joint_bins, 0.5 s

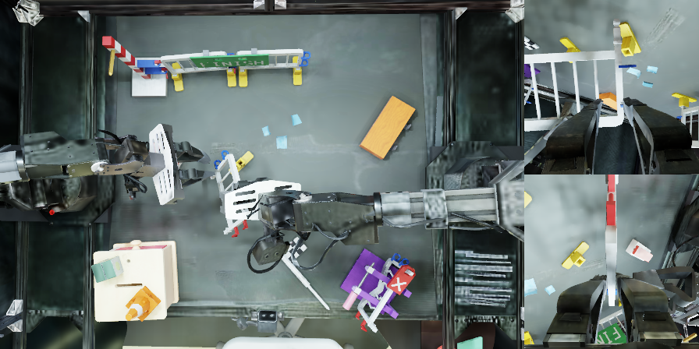R joints 5 13 3 -15 43 -80, -4 56 162, 13 52 -85, -10 86 51, 8. L joints 13 -22 50 -26 24 -169, 38 121 140, -6 -64 -76, 92 26 -29, 19. Camera 8 -8 853, 2 3 -100, 0 -100 -3

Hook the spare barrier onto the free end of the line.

132 125 118 122 149 101 0 107 104 117 144 154 126 81
